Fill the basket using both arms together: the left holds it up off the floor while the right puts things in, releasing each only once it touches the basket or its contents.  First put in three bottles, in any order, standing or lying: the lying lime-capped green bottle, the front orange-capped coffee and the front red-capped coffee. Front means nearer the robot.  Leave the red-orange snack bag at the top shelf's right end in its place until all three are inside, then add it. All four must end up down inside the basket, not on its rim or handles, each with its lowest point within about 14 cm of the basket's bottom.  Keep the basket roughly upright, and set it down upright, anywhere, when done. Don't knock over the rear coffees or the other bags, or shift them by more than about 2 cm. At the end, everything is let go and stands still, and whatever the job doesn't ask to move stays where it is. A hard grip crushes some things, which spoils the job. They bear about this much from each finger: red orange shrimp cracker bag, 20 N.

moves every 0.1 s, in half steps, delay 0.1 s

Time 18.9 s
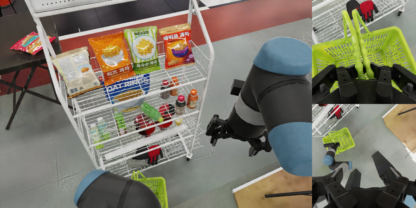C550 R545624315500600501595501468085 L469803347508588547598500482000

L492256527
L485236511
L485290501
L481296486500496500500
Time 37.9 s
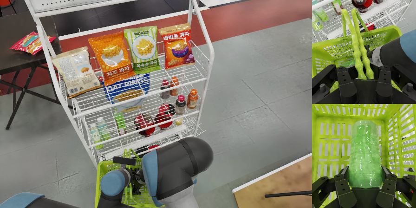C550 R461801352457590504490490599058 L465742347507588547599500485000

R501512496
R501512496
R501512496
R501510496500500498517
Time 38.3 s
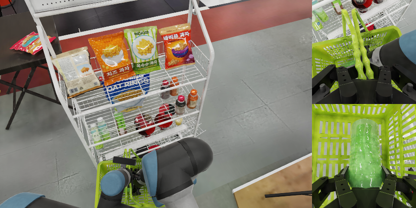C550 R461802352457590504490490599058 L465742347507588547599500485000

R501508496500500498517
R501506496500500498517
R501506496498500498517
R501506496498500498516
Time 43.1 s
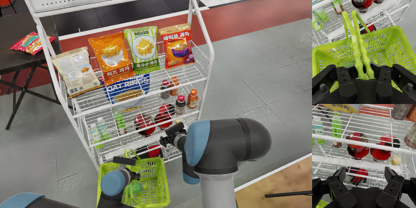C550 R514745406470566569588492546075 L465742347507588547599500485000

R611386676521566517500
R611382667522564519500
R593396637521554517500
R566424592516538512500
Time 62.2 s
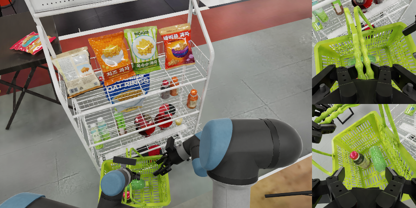C550 R495751356427565482518544588077 L465741347507588547599500485000

R499504504500502498500
R504510511502504492500
R511518527501506484500
R521530544503510476500
R531540566505516466500
R542546589507524457500
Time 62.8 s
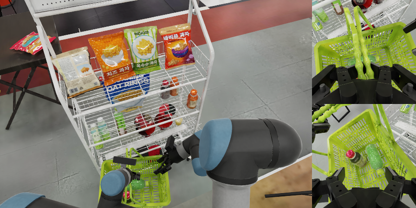C550 R497753359430570484522542588077 L465741347507588547599500485000

R551550613509532449500
R562548638514542444500
R570540660519554441500
R577526681525564442500
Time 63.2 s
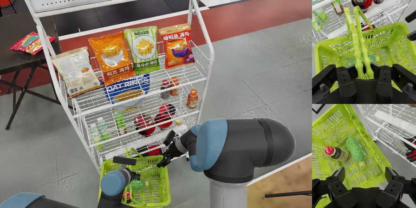C550 R503758372444583495541533585077 L465741347507588547599500485000

R584510698533576444500
R589488710540584447500
R593464715549594455500
R593440713557600463500
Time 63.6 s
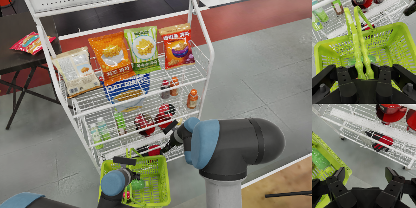C550 R513760395468593519569509571077 L465742347507588547599500485000

R593418704563604473500
R589398691569606482500
R585382672573606493500
R580370650577602502500
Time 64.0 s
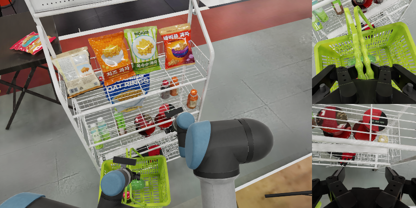C550 R525751420496587550592484535077 L465742347507588547599500485000

R573364626578596509500
R566366600577588515500
R559374578574578518500
R549386558567568521500
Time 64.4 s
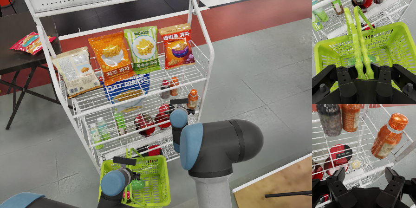C550 R535735437520567571598482489077 L465742347507588547599500485000

R541404540559558519500
R529424525547546518500
R519446514536532514500
R508468508523520509500
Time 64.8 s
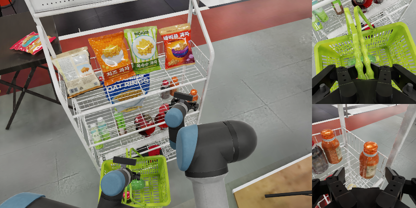C550 R541722443536550579592495461077 L465742347507588547599500485000

R501484504513510505500
R498496502507504504500
R494502501
R494504501
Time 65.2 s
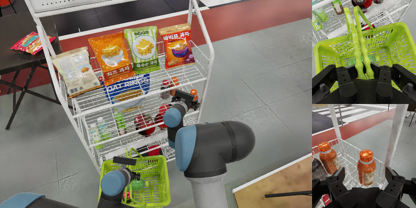C550 R543718443539545580589501455077 L465742347507588547599500485000

R494506501
R494506501
R494504499
R496504499
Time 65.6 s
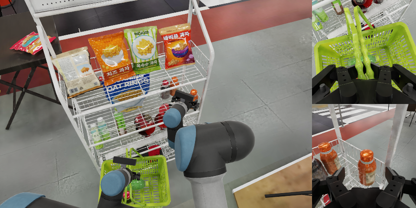C550 R542719443539545580589502455077 L465742347507588547599500485000

hold
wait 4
R503506507501508496500
R503512513503516495500
R504520519508526492500
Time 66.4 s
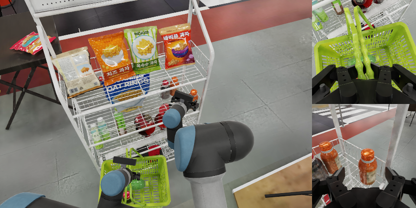C550 R542719444540545580589502455077 L465742347507588547599500485000

R505526526510532490500
R503526523510530490500
R505528524510534490500
R505530526510536490500
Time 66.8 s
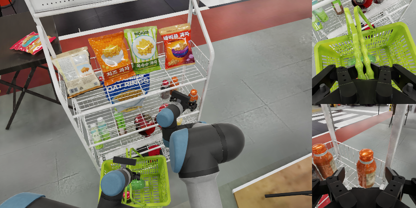C550 R542722446550540577584501445077 L465742347507588547599500485000

R505530526510536490500
R507532526510536490500
R509532526510536490500
R511534527510538490500
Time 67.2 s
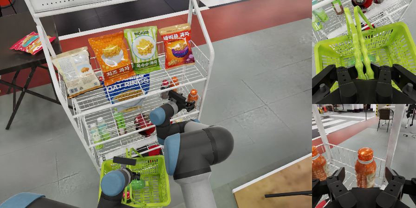C550 R543726450563535570575500433077 L465742347507588547599500485000

R516532528508536490500
R519532527506534491500
R523532525506532493500
R522528523503528495500
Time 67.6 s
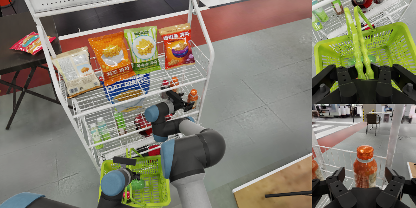C550 R545730453574529561564500423077 L465742347507588547599500485000

R524526522503524495500
R528526522503520497500
R530526521503518497500
R534524522502518498500
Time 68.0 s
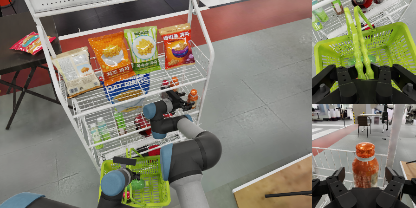C550 R547733456580527553555500417077 L465742347507588547599500485000

R538524523500514498500
R540524521500512498500
R535518518500508498500
R526512512500504500460
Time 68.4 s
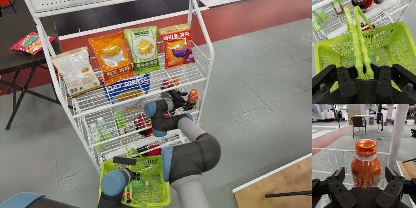C550 R551736459583526549551500414077 L465742347507588547599500485000

R519508506500502500460
R514504503500502500460
R510502502
R508502502500502500460
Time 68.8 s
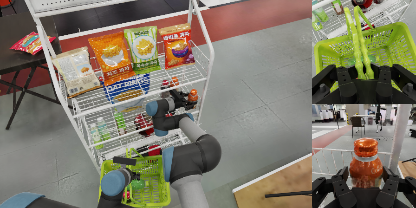C550 R553737460584526548550500413061 L465742347507588547599500485000

R508502502500502500460
R508502500500502500460
R508502500500500500460
R508502500
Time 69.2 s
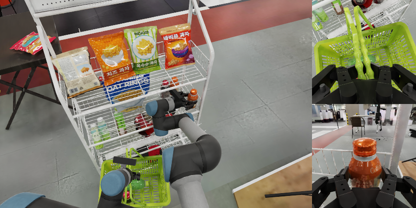C550 R553737460584526548549500413058 L465742347507588547599500485000

R508502500
R508502500
R508502500
R503492497
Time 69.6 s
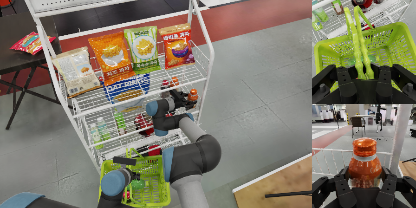C550 R553737460584526548550501413058 L465742347507588547599500485000

R496482491
R496482491
R491472486498494500490
R483466484498490500490
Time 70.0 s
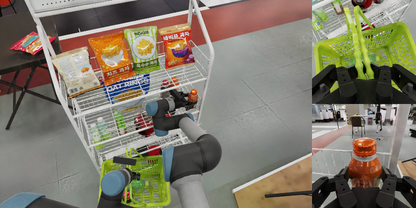C550 R553737459584526548550500413058 L465742347507588547599500485000

R478460481498484502490
R479464483500486502490
R478462481500480502490
R476462476500476502490
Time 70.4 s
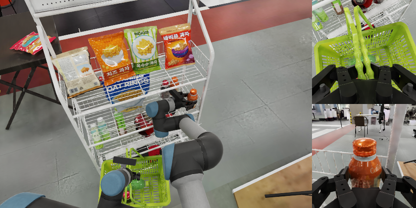C550 R551734457581527552554499416058 L465742347507588547599500485000

R475460474500470502490
R476462476500472502490
R477462475500470502490
R477462473498468502490
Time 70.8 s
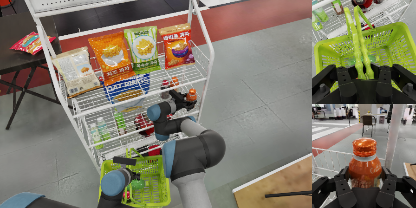C550 R549731454575528560562499422058 L465742347507588547599500485000

R478460469497464503490
R484464472497468503490
R484462472497466503490
R484462470499466504490
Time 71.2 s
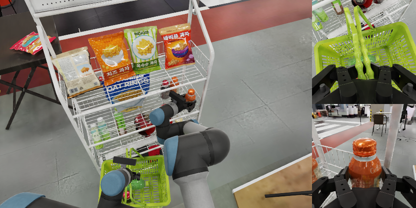C550 R547728451566530569573499431058 L465742347507588547599500485000

R482460469499464504490
R484464472500468502490
R484464472500468502490
R482464469498466502490
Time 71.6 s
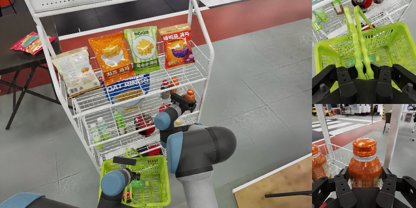C550 R545725448555532577582499442058 L465742347507588547599500485000

R482462468497464503490
R485466474498470502490
R485466474499470504490
R486466472500470502490
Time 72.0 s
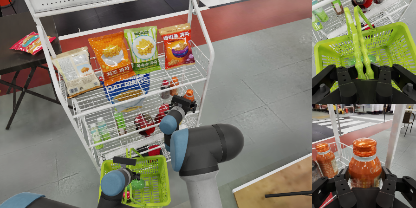C550 R543722444543534584589499454058 L465742347507588547599500485000

R488470479500476502490
R491476484500484502490
R494480490500490500490
R497484495
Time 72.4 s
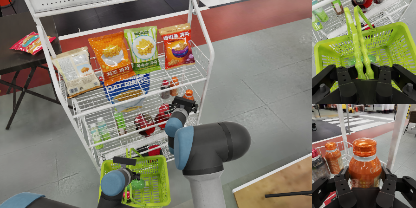C550 R541720442534535587593500463058 L465742347507588547599500485000

R498486498
R500488498
R500490500
R500492500
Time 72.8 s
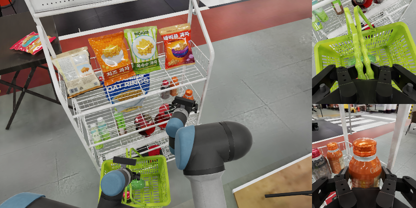C550 R541719441533535588594499465058 L465742347507588547599500485000

R500496500
hold
hold
hold
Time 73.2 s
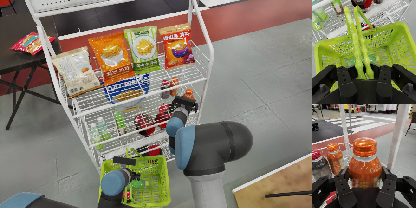C550 R541718441533534588594500465058 L465742347507588547599500485000

hold
R498504500498498500490
R489512495491492496490
R474526488482482490490
R458540479471468483490
R438556466458454477490
R421572448449440472490
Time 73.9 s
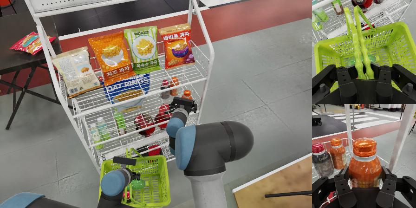C550 R538720440528539588596494471058 L465742347507588547599500485000

R406584424441426469490
R393594397437414470490
R381598368435404471490
R375598340436394476490
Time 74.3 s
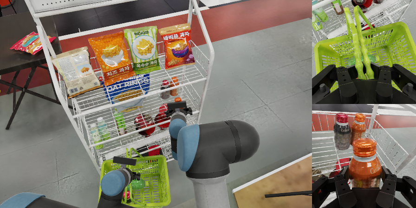C550 R528730432510557582598479503058 L465742347507588547599500485000

R371592312436388482490
R370580288441386491490
R372564268447386499490
R403542315460414504490
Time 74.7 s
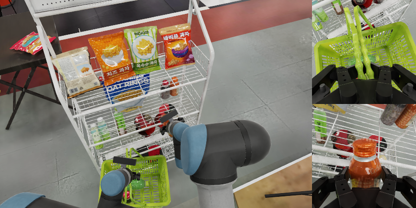C550 R512741411483577562583478551058 L465742347507588547599500485000

R408528310467418511490
R413514307470422516490
R414504295473420523490
R414492293476424527490
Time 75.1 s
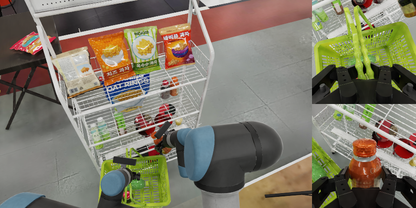C550 R500746387461584538559491580058 L465742347507588547599500485000

R422482303479430530490
R433476326483442529490
R447476358486454526490
R463480396491468521490
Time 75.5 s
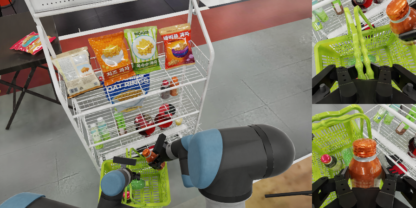C550 R491744364444581516533504594058 L465742347507588547599500485000

R478486434493480515490
R488492463496488509490
R494496480497494505490
R496498489
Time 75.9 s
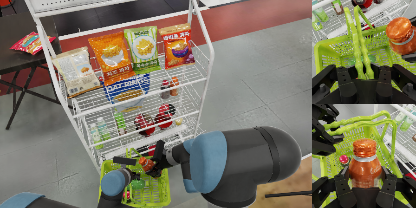C550 R487743354437577507522509597058 L465742347507588547599500485000

R499498494
hold
hold
R495528497499492496490
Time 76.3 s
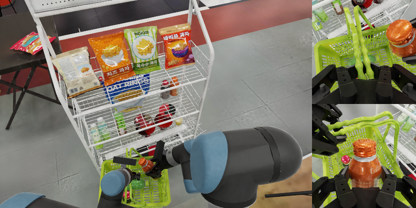C550 R487742353436577506521509597058 L465742347507588547599500485000

R483602486496474483490
R469696463491448467490
R462778432487424456490
R467740436488432463490
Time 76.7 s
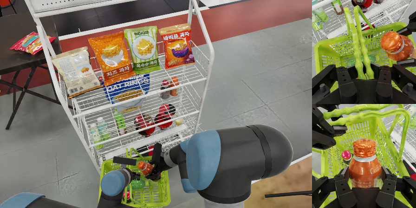C550 R485752352441581499512510599058 L465742347507588547599500485000

R473750418485426464490
R482706422488436471490
R488652440490454479490
R492600459495470487490
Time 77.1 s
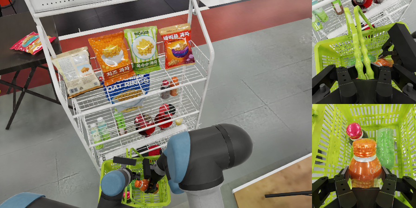C550 R482781343457588479485516598058 L465742347507588547599500485000

R497556477495484493490
R497530487499492496490
R497516493
R499510496
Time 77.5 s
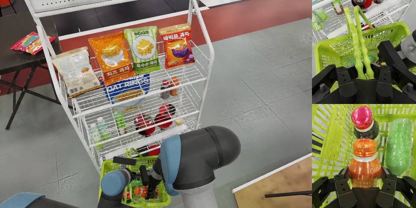C550 R482790339462589473477519595058 L465742347507588547599500485000

R498506498
hold
hold
hold
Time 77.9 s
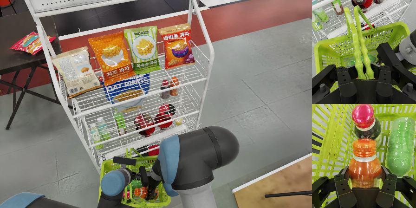C550 R481791339463589473476519595058 L465742347507588547599500485000

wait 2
R501504504499504494490
R503510505501506486490
R503518507501510476490
R505524507503512468490
R505524505502512470490
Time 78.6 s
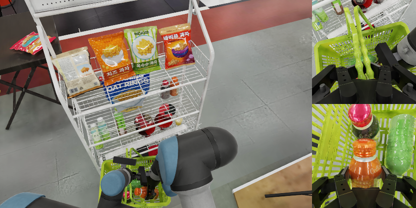C550 R482792340467591474479519596058 L465742347507588547599500485000

R505524505502512472490
R503524503502510474490
R503522503503510476490
R503520503502508480490
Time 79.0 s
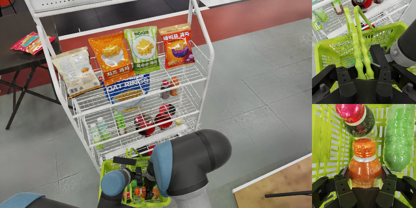C550 R482795340478595477486520597058 L465742347507588547599500485000

R502520502501506484490
R502518500501506488490
R502518500500504490490
R502516500500504492490
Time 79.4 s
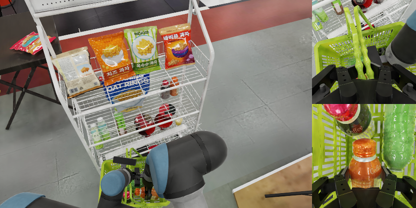C550 R482797341484596479491520598058 L465742347507588547599500485000

R502516498500504492490
R502512498499502494490
R502510498
R500510498
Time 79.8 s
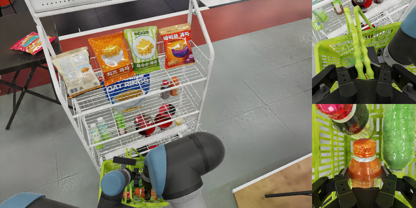C550 R482799341487597479493520598058 L465742347507588547599500485000

R500510498
R500510498
R500510498
R502510498
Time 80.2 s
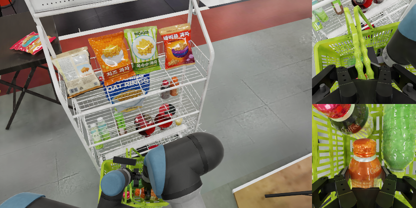C550 R482800341487597479493520598058 L465742347507588547599500485000

R502510498
R502510498
R502510498
R502510498
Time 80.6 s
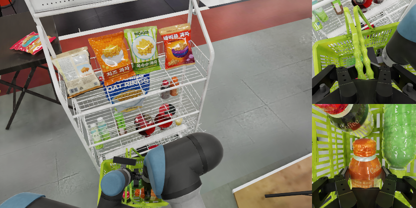C550 R482801341487597479493520598058 L465742347507588547599500485000

R502510498
R503512497
R503510497
R503508497500500500517
